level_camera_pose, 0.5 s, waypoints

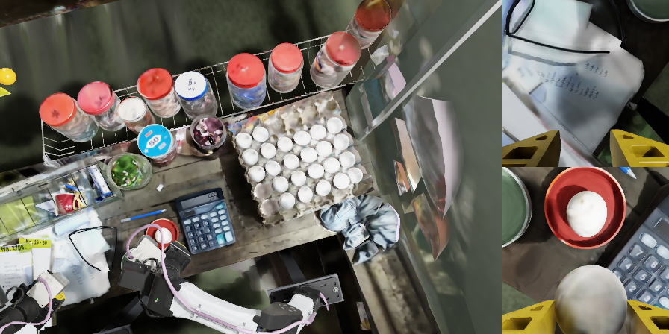R -210 1105 -187, -12 97 20, 60 -8 80, 40. L -501 1069 -269, 18 96 19, 75 -1 -66, 30. Camera 1235, 0 100 5, 100 0 0
R447776203488597520560492580040 L375767183518596519575499434030

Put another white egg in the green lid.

R424785194478596516556499583036
